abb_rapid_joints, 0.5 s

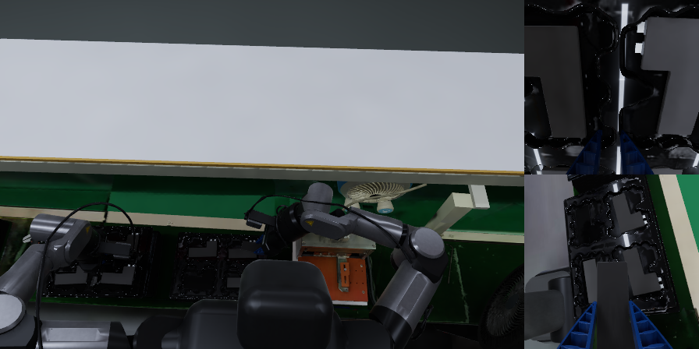R joints -71 -54 60 -113 81 -65 83, 280 21 257, -18 54 -82, 95 -13 -29, 31. L joints -89 116 -108 -108 -76 -60 -7, 232 496 222, -1 0 -100, -100 -3 1, 17. Camera 8 10 1363, 42 1 -91, 5 -100 1
T_ROB_R: MoveAbsJ [-71.1,-54.2,60.2,-113.2,81.5,-64.5,82.9], vmax, fine, tool0;
T_ROB_R: g_MoveTo 31.3;
T_ROB_L: MoveAbsJ [-88.6,115.7,-108.5,-108.4,-76.1,-60.0,-7.3], vmax, fine, tool0;
T_ROB_L: g_MoveTo 16.7;

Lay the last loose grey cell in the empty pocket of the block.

T_ROB_R: MoveAbsJ [-83.8,-26.2,82.6,-105.0,107.6,-52.9,108.1], vmax, fine, tool0;
T_ROB_R: g_MoveTo 26.1;
T_ROB_L: g_MoveTo 0.0;
